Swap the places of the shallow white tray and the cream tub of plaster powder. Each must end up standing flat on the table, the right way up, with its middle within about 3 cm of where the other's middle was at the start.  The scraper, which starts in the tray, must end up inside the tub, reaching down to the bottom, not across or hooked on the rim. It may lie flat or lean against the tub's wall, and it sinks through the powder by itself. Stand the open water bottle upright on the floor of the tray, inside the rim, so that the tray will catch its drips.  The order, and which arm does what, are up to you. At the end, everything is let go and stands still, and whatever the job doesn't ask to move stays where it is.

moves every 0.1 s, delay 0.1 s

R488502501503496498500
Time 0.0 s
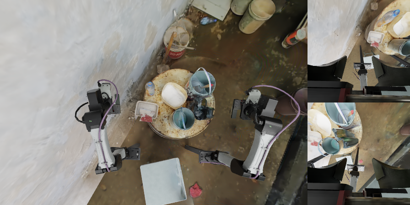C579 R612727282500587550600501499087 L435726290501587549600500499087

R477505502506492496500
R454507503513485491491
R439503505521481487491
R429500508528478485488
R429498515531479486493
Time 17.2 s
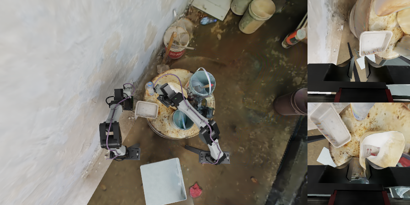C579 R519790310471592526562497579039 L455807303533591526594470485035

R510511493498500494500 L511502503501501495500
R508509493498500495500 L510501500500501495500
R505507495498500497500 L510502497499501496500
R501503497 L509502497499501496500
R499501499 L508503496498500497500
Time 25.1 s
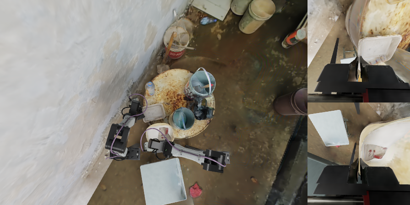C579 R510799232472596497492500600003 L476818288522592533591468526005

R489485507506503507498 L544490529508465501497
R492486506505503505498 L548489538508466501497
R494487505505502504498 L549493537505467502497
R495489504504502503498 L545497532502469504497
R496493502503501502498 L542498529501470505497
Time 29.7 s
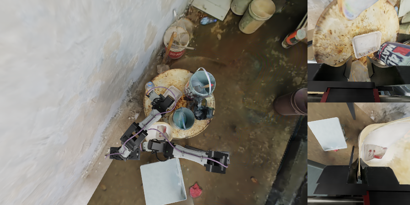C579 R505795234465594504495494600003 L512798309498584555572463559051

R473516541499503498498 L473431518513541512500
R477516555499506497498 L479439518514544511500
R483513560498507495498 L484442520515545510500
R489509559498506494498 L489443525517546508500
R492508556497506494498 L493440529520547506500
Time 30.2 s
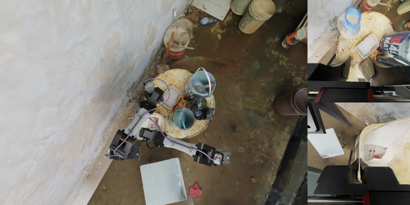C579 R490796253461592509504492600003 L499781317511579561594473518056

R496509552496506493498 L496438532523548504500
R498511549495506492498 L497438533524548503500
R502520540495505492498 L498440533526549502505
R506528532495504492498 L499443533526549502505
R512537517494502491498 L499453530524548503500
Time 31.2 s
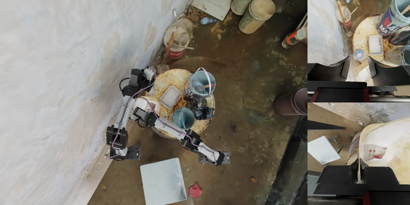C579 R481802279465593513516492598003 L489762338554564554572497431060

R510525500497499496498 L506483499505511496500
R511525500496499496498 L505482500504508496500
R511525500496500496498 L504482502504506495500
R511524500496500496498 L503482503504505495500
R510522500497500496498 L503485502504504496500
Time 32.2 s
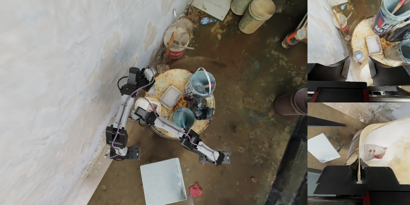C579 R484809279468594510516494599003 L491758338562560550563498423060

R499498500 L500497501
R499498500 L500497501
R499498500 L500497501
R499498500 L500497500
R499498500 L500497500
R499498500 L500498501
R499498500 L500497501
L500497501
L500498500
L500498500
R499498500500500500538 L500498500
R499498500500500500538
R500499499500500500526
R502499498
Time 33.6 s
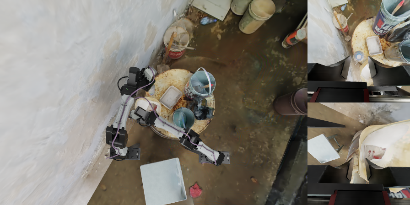C579 R483808280467594511516494599039 L491758338563560550563499423060

R502499498
R503500498
R503500498
R503489497 L499502500
R503478497 L499502500
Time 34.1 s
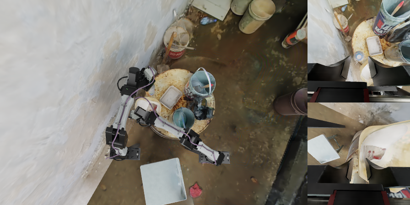C579 R483808280467594511516494599040 L491757338562559551563499423060

R502461496499500499507 L499502500
R500445497500500500507 L499502499
R509436495500502500508 L500502499
R522436490499504499500 L500502499
R546439485498509497500 L500502499
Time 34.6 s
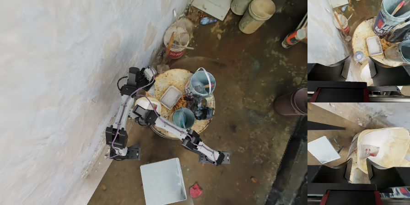C579 R482795281465593512516493598049 L491757338562559551564500423060

R560437485499513499500 L500502499
R571438487500517500500 L500502499
R570438493501519502500 L500502499
R569442495502520502500 L500512499
R570448493502520500500 L500522499
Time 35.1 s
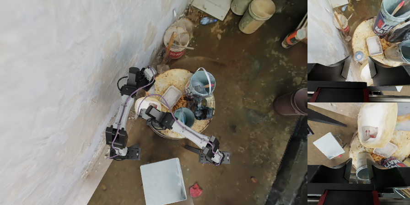C579 R504770275465592515529495596050 L491757338562559551564500423060

R574453491501521499500 L500532500
R577456491500522498500 L500534502
R582461495500525498500 L501530505
R586466497499528498500 L501528506
R590476502499531498500 L502520507
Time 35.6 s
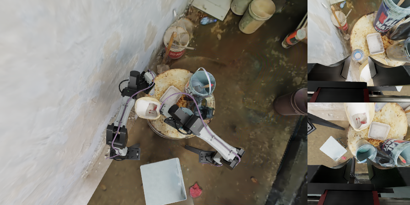C579 R530748273465590527552495585050 L490768336562561550564498423060

R591484506499534499500 L501515506
R587496511499536499500 L501512506
R581504515499536500500 L501513504
R561509513499529500500 L501514502
R545509511499523500500 L501515501
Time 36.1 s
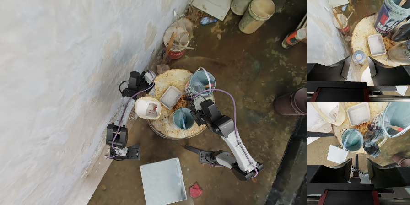C579 R564742278477588540584497555050 L491769337562558552564501423060

R523505507501513500500 L500515501
R510502505502508500500 L500514500
R504499504503505499500 L500509499
R503498504503504499500 L500503499
R503498504503504499500
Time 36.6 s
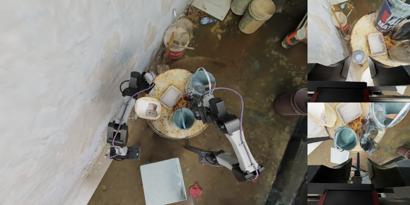C579 R571744279482589541590498544050 L491773338562560551564499423060

R503498504503503499500
R503499503502503499500
R502499502
hold
hold
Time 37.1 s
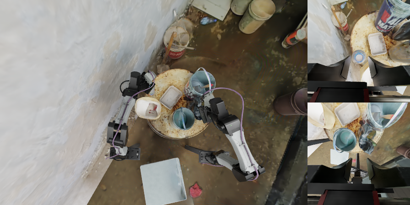C579 R572744280484589543591496541050 L491773338562560551564499423060

hold
hold
hold
L500499500500500500460
L500499500500500500460
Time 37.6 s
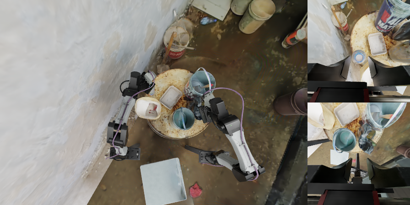C579 R572744281485589544591496541050 L491773338562560551564499423053

L500499500500500500460
L500499500500500500474
L500499500500500500475
L500499500500500500475
L500499500500500500476
L500490500
L500480500
L501466500
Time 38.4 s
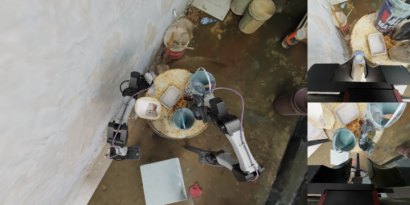C579 R572744281485589544591496541050 L491773337562560550564499423026

L502453501
L512446500
L521446496503500499490
L537458489
L551466483
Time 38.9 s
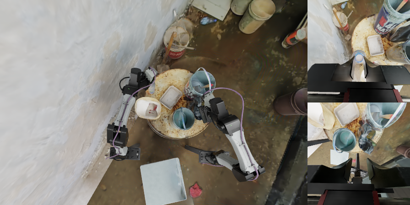C579 R572744281485589544591496541050 L493763338561561550564499423026

L558471482
L558472486503499498490
L555471491504497498490
L554474494504496497490
L551484496503495498490
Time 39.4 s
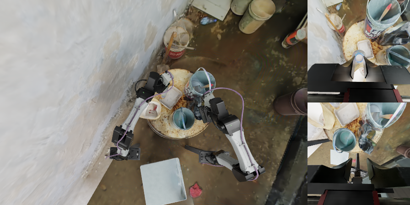C579 R572744281485589544591496541050 L516758330563562547561499420026

L549495496502495499490
L535505500502496499490
L523509505503496498490
L511509510504496497490
L507512511505496496490
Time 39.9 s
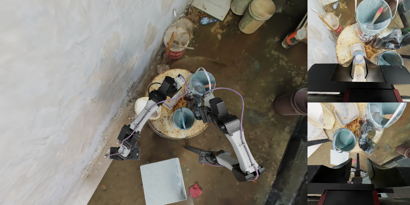C579 R572744281485589544591496541050 L531762325561564546561498421026

L505515510505497497490
L505515509504498497490
L506509510505498496490
L507506510505498496490
L507500510505499496490
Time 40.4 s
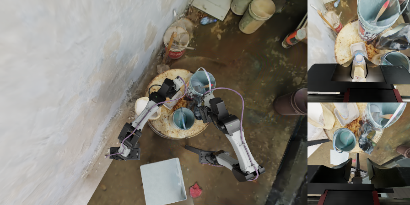C579 R572744281485589544591496541050 L531770326560564547563499422026

L507496510505499496490
L506494509505499497490
L505494508504499497490
L505495507504499497490
L504495507504499498490
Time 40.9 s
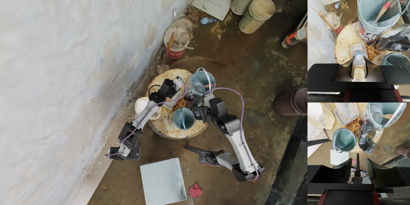C579 R572744281485589544591496541050 L531771326561563549563499422026

L504496506503499498490
L503497504
L502498502
L502499501
hold
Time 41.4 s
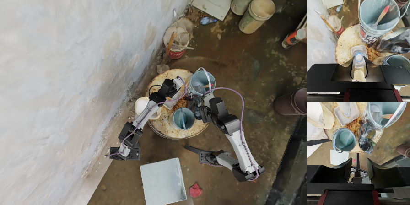C579 R572744281485589544591496541050 L532770328562560550563500423026

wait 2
L501498499
L501498499
L501498500
L501498500
L501498500
L501498500
L500498500500500500536
L500498500500500500536
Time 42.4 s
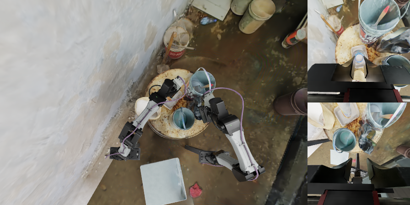C579 R572744281485589544591496541050 L532770328562560550563500423028

L500498500500500500530
hold
hold
hold
hold
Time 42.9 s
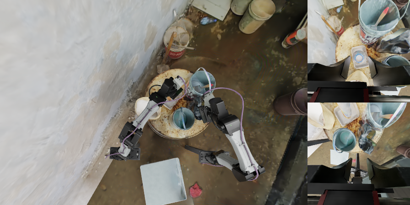C579 R572744281485589544591496541050 L533769328562560551563500423061

L496492496
L492484494
L487471489499500500508
L482459485499500500508
L469450481499497501507
L460446479499494501500
L458460480497493501500
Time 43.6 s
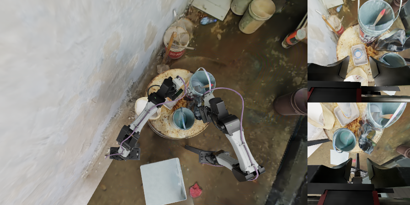C579 R572744281485589544591496541050 L530761325562560551563500423069

L457476484495491502500
L467495488494493503500
L476507490494495504500
L483510491495497504500
L485509492495497503500
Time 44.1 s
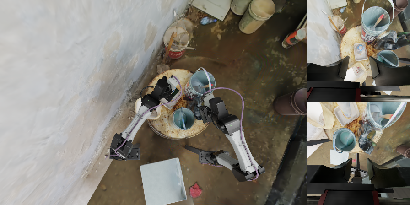C579 R572744281485589544591496541050 L522750322559560554568499426070

L485508492496497503500
L486507492496498503500
L487505494497498502500
L491499497
L495497498
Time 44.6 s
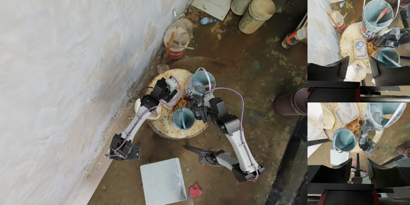C579 R572744281485589544591496541050 L519753320557563553569498428070

L499498499
hold
L501502500
L501502500
hold
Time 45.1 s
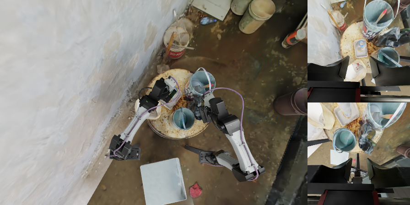C579 R572744281485589544591496541050 L518752320557563553569498428070

hold
L501502500
hold
hold
hold
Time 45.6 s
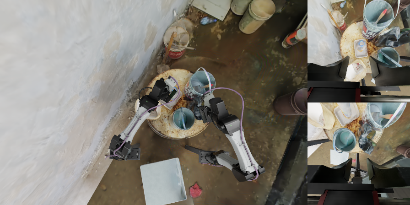C579 R572744281485589544591496541050 L518752320557563553569498428070

hold
hold
hold
hold
hold
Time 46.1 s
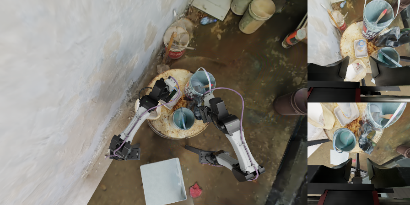C579 R572744281485589544591496541050 L518752320557563553570498428070

done
